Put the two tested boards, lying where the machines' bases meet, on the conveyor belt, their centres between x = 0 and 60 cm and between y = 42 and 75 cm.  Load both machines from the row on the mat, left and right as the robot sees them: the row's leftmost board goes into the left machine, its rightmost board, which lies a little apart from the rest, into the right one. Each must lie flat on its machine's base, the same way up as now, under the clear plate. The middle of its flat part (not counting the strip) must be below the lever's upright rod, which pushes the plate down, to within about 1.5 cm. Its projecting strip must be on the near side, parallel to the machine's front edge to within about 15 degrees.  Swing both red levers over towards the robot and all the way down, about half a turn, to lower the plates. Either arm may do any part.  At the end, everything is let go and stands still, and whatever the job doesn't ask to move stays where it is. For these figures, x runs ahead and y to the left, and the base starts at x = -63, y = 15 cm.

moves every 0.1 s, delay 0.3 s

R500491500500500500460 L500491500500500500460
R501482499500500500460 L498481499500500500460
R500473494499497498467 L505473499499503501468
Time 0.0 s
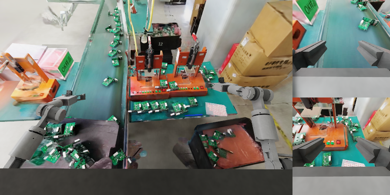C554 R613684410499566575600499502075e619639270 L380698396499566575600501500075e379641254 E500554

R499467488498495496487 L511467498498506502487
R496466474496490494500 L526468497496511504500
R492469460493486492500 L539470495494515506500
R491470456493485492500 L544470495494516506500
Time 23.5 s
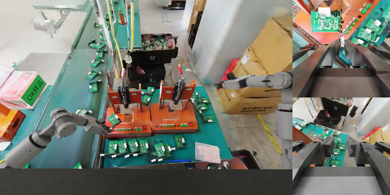C554 R606657391490576564594486531029e631634276 L442701334531593521568494427011e370637258 E500554

L495500498
hold
hold
hold
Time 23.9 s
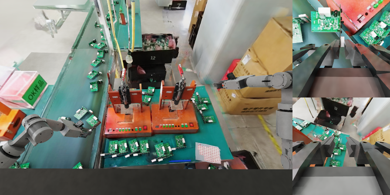C554 R606657391490576564594486531029e631634276 L411702331522594527577500437011e356632242 E500554

L486510493499497499490e495496485
L451529476499492498490e484484453
L420538461500488500490e477471432
L428528463500489502490e483473444
L468511482500495501490e493487476
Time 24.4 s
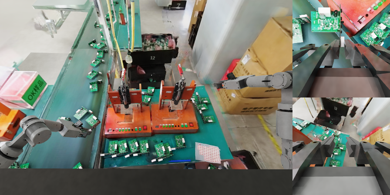C554 R606657391490576564594486531029e631634276 L410702332524593528578499437011e356632241 E500554

L493503494
hold
hold
hold
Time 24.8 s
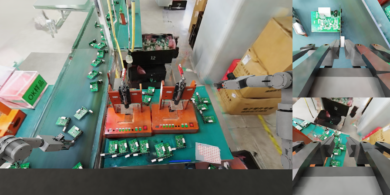C554 R606657391490576564594486531029e631634276 L383714318518594530586500449011e349622219 E500554

hold
L500500501500500500521
L500499500500500500521
L500491500500500500518
L500483500
L505474505499503501500
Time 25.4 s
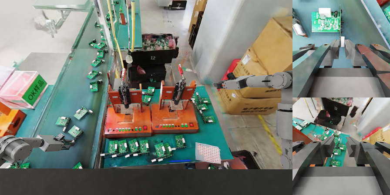C554 R606657391490576564594486531029e631634276 L383714318518594530586500449012e349622219 E500554

L509468508499507502500
L506481506500505501500
L500495502
L500500500
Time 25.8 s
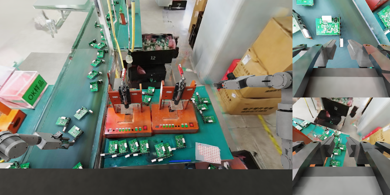C554 R606657391490576564594486531029e631634276 L385706319518594528584500446030e346622221 E500554

hold
hold
L506502499499501500500e501502504
L523507497498507500500e503506512
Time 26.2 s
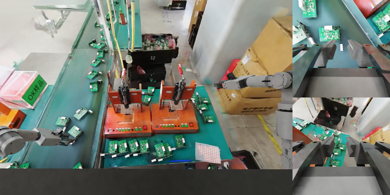C554 R606657391490576564594486531029e631634276 L386702321519594529582501443030e345622225 E500554

L543512493497515500500e507511522
L557515488496520501500e510514531
L563517484496524502500e513515539
L562516482496528504500e516515544
L556515480497530506500e518514546
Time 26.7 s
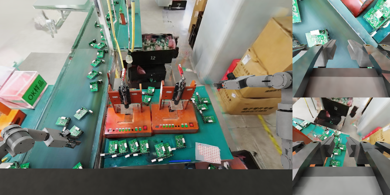C554 R606657391490576564594486531029e631634276 L399706318522595521573499431030e347625231 E500554

L546513481498529507500e518510544
L534511484499527507500e517507541
L523509489501523507500e514504534
L514507492501517506500e511502526
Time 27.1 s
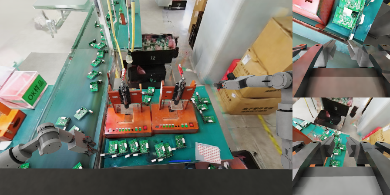C554 R606657391490576564594486531029e631634276 L424713309521598506537498407030e353631249 E500554

L507504496501510504500e507501516
L502501500500503502500e503501506
hold
hold
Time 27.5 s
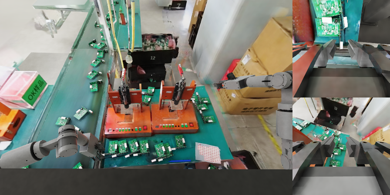C554 R606657391490576564594486531029e631634276 L434717303513599501508500400030e359633262 E500554

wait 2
R495504498499498500500e499500500
R479517491496494498500e494502501
R460532482492489496500e489503502
R443544470489483495500e484504503
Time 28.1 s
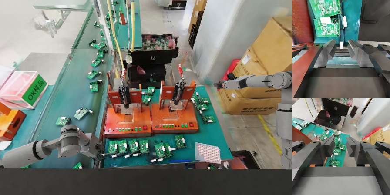C554 R606657390490576564594486532029e631634276 L434717303512599500506500400030e360633264 E500554

R432551459487478493500e480504503
R426555448485475491500e476504505
R428555438485472489500e475504505
R434553430486469487500e474503504
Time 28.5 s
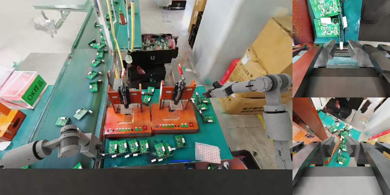C554 R587673380484585550584485552029e626636276 L434717303512599500506500400030e360633264 E500554

R443549427487468486500e474503504
R456544428488469485500e475502505
R469537432490470485500e476501505
R481530441492472486500e479500504
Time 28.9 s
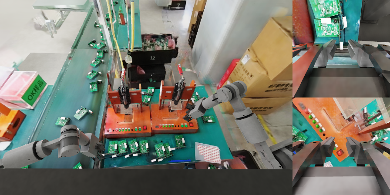C554 R557697352484596522550488586029e616637278 L434717303512599500506500400030e360633264 E500554

R490524450493475487500e482500504
R497518463496480488500e485499504
R500513475498485491500e489499502
R501506487498491495500e493500501
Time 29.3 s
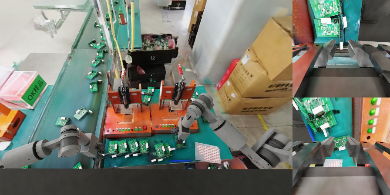C554 R546712324501600504506496600029e606638279 L434717303512599500506500400030e360633264 E500554

R501502495499497498500e497500501
hold
hold
hold
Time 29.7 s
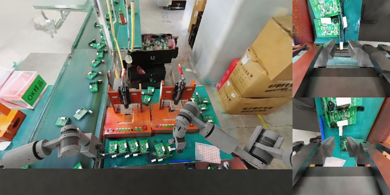C554 R545717314512599501486500599029e602637280 L434717303512599500506500400030e359633264 E500554

hold
L497510500e497499496
L490527499500498500500e493498491
L488529499e492498490
L494514499e495499494
L498503499
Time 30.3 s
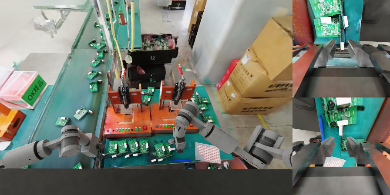C554 R546717314512599501486500599029e602637280 L433720304512599501506500400030e359633263 E500554

hold
hold
hold
R495509501500501500500e496500499
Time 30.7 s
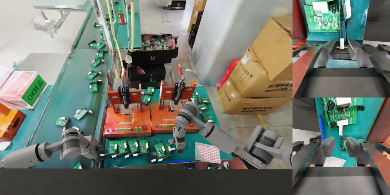C554 R546717314512599501486500599029e601637280 L430726304511599501508500400030e358632261 E500554

R488526500500503500500e488500496
R488529498e488500495
R495515498e495500497
R499503499
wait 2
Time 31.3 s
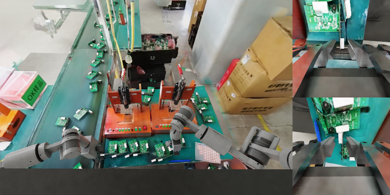C554 R543726313513599501489501599029e598637279 L430726304511599501508500400030e358632261 E500554

hold
R500500500500500500471 L500500501501499500470
R500500500500500500471 L500500501501499500470
R500500500500500500482 L500500500500500500482
R500500500500500500489 L500500500500500500490
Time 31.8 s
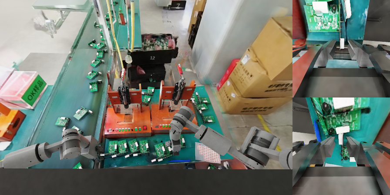C554 R542726313513599501489501599029e598637279 L430726304511599501508500400030e358632261 E500554

R500500500500500500490 L500500500500500500490
R500500500500500500490 L500500500500500500490
R500491500 L500491500
R500482500 L500482500
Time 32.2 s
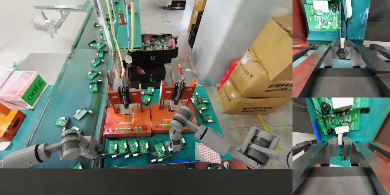C554 R542726314513599501489500599011e598637279 L430726304511599502508501400011e358632261 E500554

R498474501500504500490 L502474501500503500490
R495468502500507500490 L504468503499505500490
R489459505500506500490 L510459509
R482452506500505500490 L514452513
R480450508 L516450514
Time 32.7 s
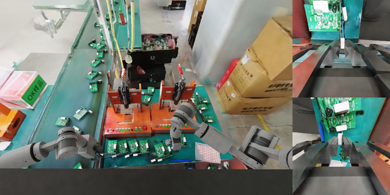C554 R542719313513599501491501600011e598637280 L430719302511599501507500400011e357632261 E500554

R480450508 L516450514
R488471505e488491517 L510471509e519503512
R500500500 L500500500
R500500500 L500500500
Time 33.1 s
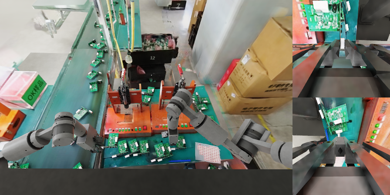C554 R535697316513599499498501600000e588633286 L435697308511599500504499400011e363633272 E500554

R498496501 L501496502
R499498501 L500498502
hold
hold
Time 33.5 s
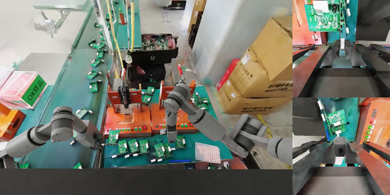C554 R533693317513599500498500600000e586631290 L437693309511599500504499400011e367634274 E500554

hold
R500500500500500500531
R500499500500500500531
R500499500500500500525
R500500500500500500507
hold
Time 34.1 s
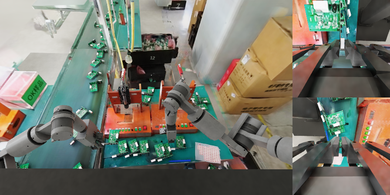C554 R532692318513599500498500600005e585631291 L437693310511599500504499400011e367634275 E500554

hold
R508516499500500498500e505504494
R527551496500499493500e515511481
R544574490500498490500e523515472
R540560489500498492500e520512476
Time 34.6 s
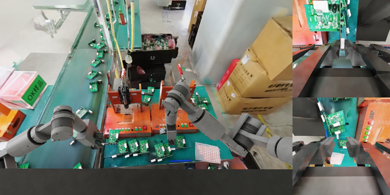C554 R532692318513599500498500600029e585631291 L437693310511599500504499400011e368634275 E500554

R519526493500499496500e509505489
R504505498
hold
hold
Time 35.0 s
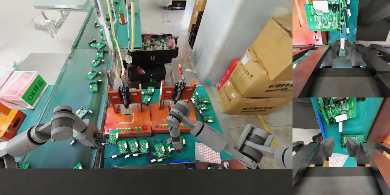C554 R548716313525597500496501600029e593636281 L437693310511599500504499400011e368634275 E500554

hold
R492509501e494499500
R480527501e481497499
R480529499e480496498
R490513499e491498499
R498502500
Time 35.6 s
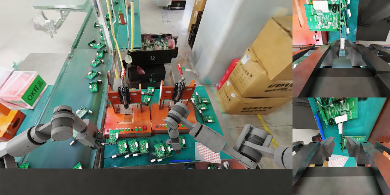C554 R545721314525597500496501600029e591636281 L437693310511599500504499400011e368634275 E500554

hold
hold
hold
R500500501500500500470
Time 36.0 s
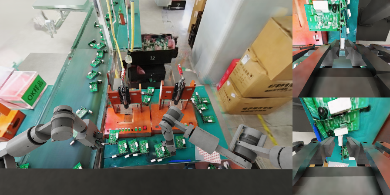C554 R541726313524597500496501600029e587635281 L437693310511599500504499400011e368634275 E500554

R500500501500500500470
R500500500500500500482
R500500500500500500490
R500500500500500500490
R500500500500499500490
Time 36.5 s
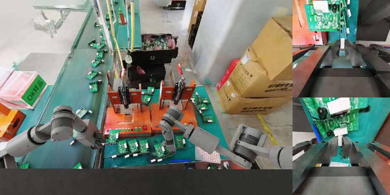C554 R541726314524597500496501600011e587635281 L437693310511599500504499400011e368634275 E500554

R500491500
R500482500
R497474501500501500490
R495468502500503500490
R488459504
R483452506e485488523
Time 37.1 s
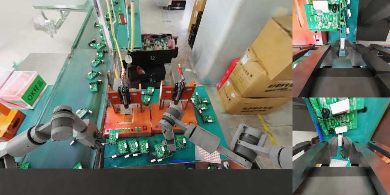C554 R541721314525597501496500600011e586634282 L437693310511599500504499400011e368634275 E500554

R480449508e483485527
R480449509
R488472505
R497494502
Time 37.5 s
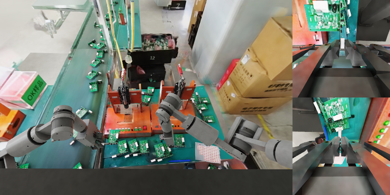C554 R537705315525597500499501600003e583632287 L437693310511599500504499400011e368634275 E500554

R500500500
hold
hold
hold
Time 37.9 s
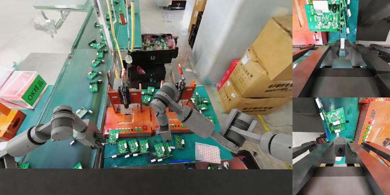C554 R531692318524597501498500600000e577627293 L437693310511599500504499400011e368634275 E500554

R501500500500500500531
R501499500500500500531
R500499500500500500525
R500500500500500500507
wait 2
R501508499499500503500e509505497
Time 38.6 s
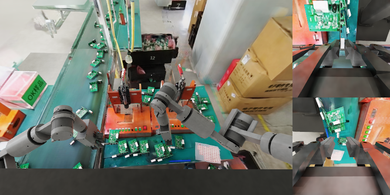C554 R531692317524597500498500600029e577627293 L437693310511599500504499400011e368634275 E500554

R505527496498501510500e531516487
R512544493498502517500e555525474
R520547490499504519500e568525464
R524536489500504516500e563518463
R518521492500502510500e542509474
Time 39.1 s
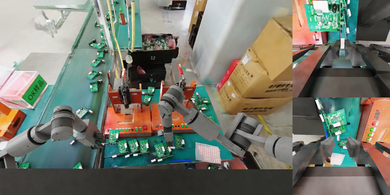C554 R532699317514599499499501600029e586631289 L437693310511599500504499400011e368634275 E500554

R509508497500501503500e517503490
R502501500
hold
hold
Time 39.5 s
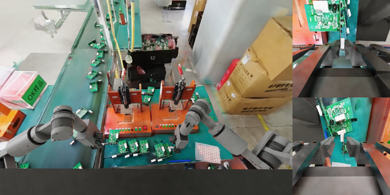C554 R540712313495600498502502600029e608638277 L437693310511599500504499400011e368634275 E500554

hold
R498510501e500501498
R494528503501500500500e499501494
R495531502502499500500e499502494
R498515500e501501496
R500503499
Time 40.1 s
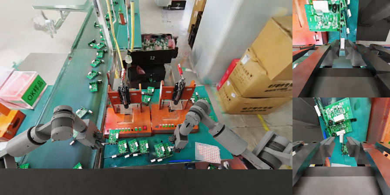C554 R539715314494600499503502600029e608638276 L437693310511599500504499400011e368634275 E500554

hold
hold
hold
R500500500500500500470
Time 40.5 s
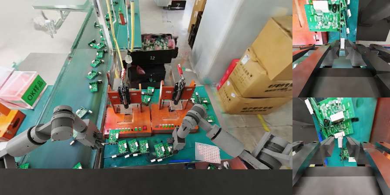C554 R538721314494600500502500600029e607639275 L437692310511599500504499400011e368634275 E500554

R500500500500500500470
R500500500500500500482
R500500500500500500490
R500500500500500500489
R501500500500500500489
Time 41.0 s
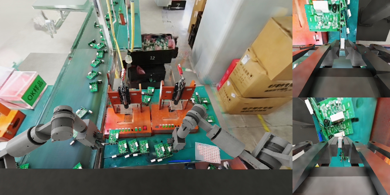C554 R538721314494600500502500600011e607639275 L437692310511599500504499400011e368634275 E500554

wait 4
R499496500
R499492500
R500487500
R501482500
R501489500
R500498500
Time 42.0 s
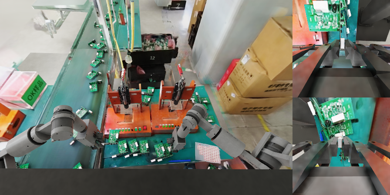C554 R538720314494600500501500600011e607639275 L437692310511599500504499400011e368634275 E500554

hold
hold
R500491500
R500482500
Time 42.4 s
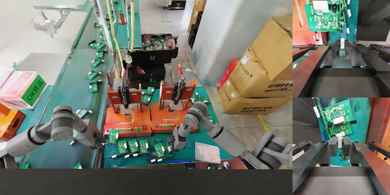C554 R538715314494600500501500600011e607638276 L437692310511599500504499400011e368634275 E500554

R496473504500500497490
R494467507500499493490
R484463516500498488490
R476460524500498483490
R484475515500499490490
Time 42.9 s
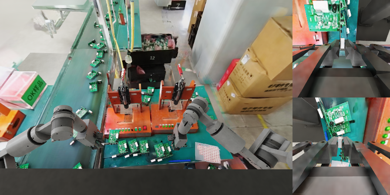C554 R539709314497600499502501600011e605638278 L437692310511599500504499400011e368634275 E500554

R493491505
hold
hold
hold
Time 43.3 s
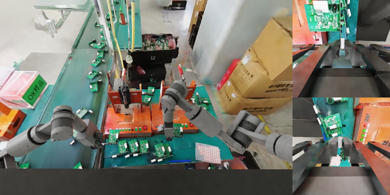C554 R530694321513599500499500600011e584629293 L437692310511599500504499400011e368634275 E500554

hold
R499501504e499499501
R497504515501501499490e495496504
R496507527501502499490e490493508
R494509538501503499490e485489512
R494511545502503498490e481485515
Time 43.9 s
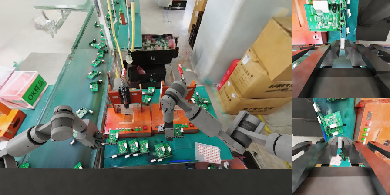C554 R531695322514599499500501600011e583629293 L437692310511599500504499400011e368634275 E500554

R496512547502502497490e479482517
R498513543501501497490e478480517
R500513537500499497490e479479516
R501513530499498497490e479479514
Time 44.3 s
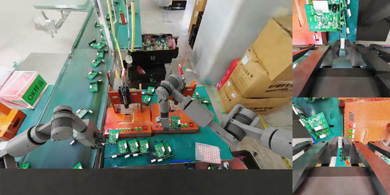C554 R529699337517599501503499600011e578625298 L437692310511599500504499400011e368634275 E500554

R501511523499497497490e481480512
R501509516499497497490e484483510
R501507510499497498490e488486507
R500503505e494493503
